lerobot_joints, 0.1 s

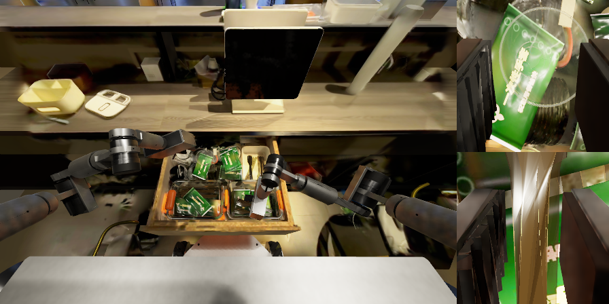R joints 143 -87 -131 -85 35 102 -6, 350 -122 -138, 0 1 -100, 96 -27 0, 20. L joints 39 80 -44 -117 -18 102 -96, 526 162 63, 46 -23 -86, 17 -92 34, 30. Base. Head 0 57. Camera 174 -1 585, 54 0 -84, 0 -100 0
{"right_j1.pos": 143.2, "right_j2.pos": -86.9, "right_j3.pos": -130.5, "right_j4.pos": -84.5, "right_j5.pos": 35.3, "right_j6.pos": 101.7, "right_j7.pos": -5.6, "right_grip.pos": 28, "left_j1.pos": 38.5, "left_j2.pos": 79.8, "left_j3.pos": -44.1, "left_j4.pos": -116.7, "left_j5.pos": -17.9, "left_j6.pos": 102.0, "left_j7.pos": -96.3, "left_grip.pos": 41, "forward.pos": 0.0, "left.pos": 0.0, "turn_left.pos": 0.0, "pan.pos": 0.0, "tilt.pos": 57.2}

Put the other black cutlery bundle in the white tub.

{"right_j1.pos": 143.3, "right_j2.pos": -86.9, "right_j3.pos": -130.4, "right_j4.pos": -84.8, "right_j5.pos": 35.4, "right_j6.pos": 102.7, "right_j7.pos": -5.6, "right_grip.pos": 17, "left_j1.pos": 38.5, "left_j2.pos": 79.8, "left_j3.pos": -44.1, "left_j4.pos": -116.7, "left_j5.pos": -17.9, "left_j6.pos": 102.0, "left_j7.pos": -96.3, "left_grip.pos": 39, "forward.pos": 0.0, "left.pos": 0.0, "turn_left.pos": 0.0, "pan.pos": 0.0, "tilt.pos": 57.2}
